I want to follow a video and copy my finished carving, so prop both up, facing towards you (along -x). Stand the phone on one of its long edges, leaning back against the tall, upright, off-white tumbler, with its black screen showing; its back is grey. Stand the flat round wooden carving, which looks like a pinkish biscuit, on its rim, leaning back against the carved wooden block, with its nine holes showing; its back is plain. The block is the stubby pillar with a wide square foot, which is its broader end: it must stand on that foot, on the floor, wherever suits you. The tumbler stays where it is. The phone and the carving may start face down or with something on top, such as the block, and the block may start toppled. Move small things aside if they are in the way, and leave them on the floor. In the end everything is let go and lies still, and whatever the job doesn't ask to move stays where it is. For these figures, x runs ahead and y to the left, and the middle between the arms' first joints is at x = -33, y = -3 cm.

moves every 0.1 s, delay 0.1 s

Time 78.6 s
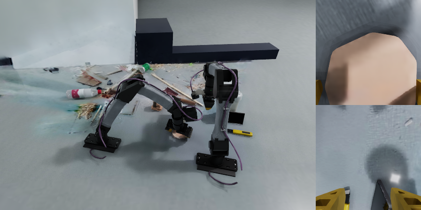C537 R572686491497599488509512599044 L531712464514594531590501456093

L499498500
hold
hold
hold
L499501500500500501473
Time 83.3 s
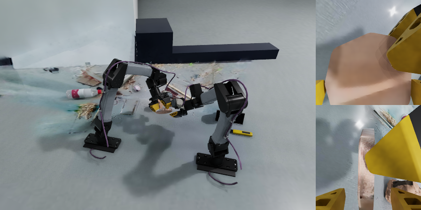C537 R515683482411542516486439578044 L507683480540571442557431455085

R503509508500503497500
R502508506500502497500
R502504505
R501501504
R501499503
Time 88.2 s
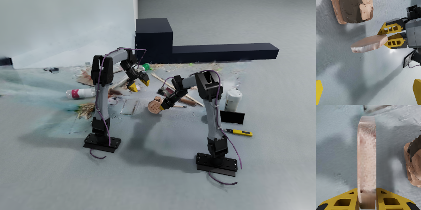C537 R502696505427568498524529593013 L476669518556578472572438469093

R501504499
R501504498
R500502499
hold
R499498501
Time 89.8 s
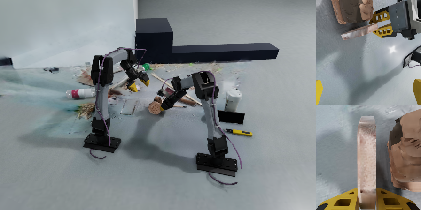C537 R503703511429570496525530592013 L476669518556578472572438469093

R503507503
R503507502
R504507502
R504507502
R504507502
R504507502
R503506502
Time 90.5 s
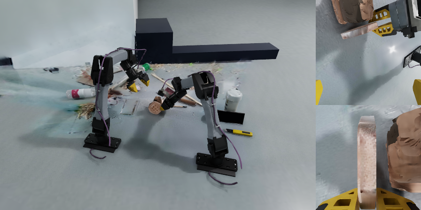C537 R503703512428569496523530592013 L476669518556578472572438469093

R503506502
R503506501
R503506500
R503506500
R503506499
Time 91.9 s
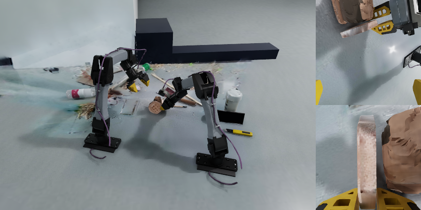C537 R504705513427569496523530593019 L476669518556578472572438470093

R497488501
R501475500501499504500
R507469500501499504500
R517459501502499504500
R524448501502499505500
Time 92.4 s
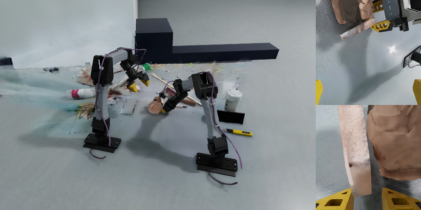C537 R506709513430571496525530592025 L476669518556578472572438470093

R520432490503498505534
R512419479504497506534
R501423472503496506518
R497435471502497506500
R495457476499497506500
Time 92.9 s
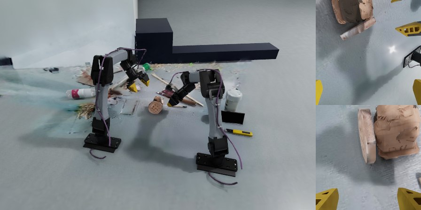C537 R517692512431572500527527593059 L476669518556578472572438470093

R494474480497498505500
R493482483497498505500
R492482486498498505500
R492482486498498505500
R492481487499498506500
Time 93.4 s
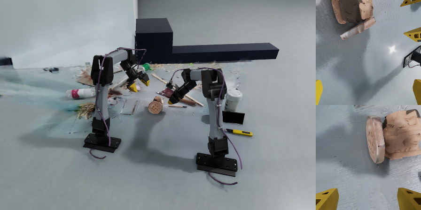C537 R517688510430572499527527592059 L476669518556578472572438470093

R493483488499498505500
R494486491500498504500
R495492495
R498499498
hold
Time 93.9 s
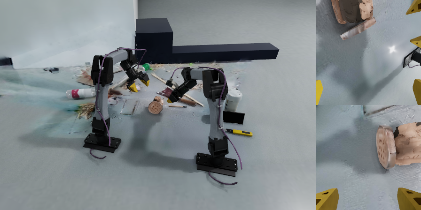C537 R515683507427568497523529593059 L476669518556578472572438470093

R501502501
R501502501
R501502501
R501502501
R501502501
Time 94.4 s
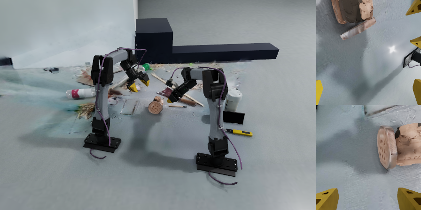C537 R515683507427568497523529593059 L476669518556578472572438470093

R501502501
R501502501
R500502501
R501502501
R500502501
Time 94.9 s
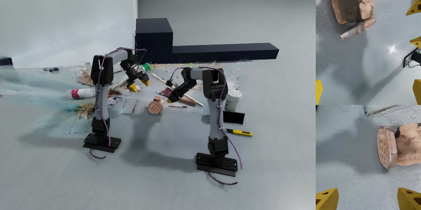C537 R515683507427568497523529593059 L476669518556578472572438470093

R501502501
R500502501
R500502501
R500502501
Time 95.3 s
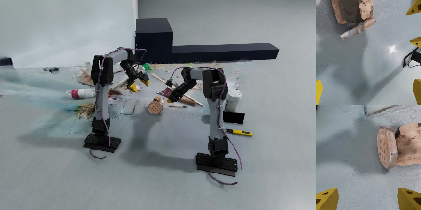C537 R515683507427568497523529593059 L476669518556578472572438470093

R500502501
R500502501
R500502501
R500502501
R501502501
R500502501
done
